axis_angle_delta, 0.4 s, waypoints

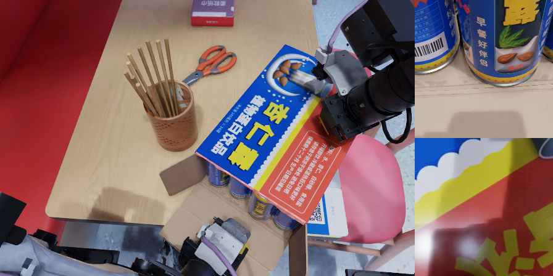R 255 -167 152, 29 16 -94, 48 -88 0, 0. L 76 -4 37, 75 -48 -46, -54 -84 -1, 20. Camera -39 6 581, 50 8 -86, 8 -100 -5

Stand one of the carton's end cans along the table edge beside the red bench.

right position: 0.0 0.0 0.0
left position: 1.1 -1.7 3.3; rotation: -0.46 -0.89 0.06 19.0; gripper: 6.2
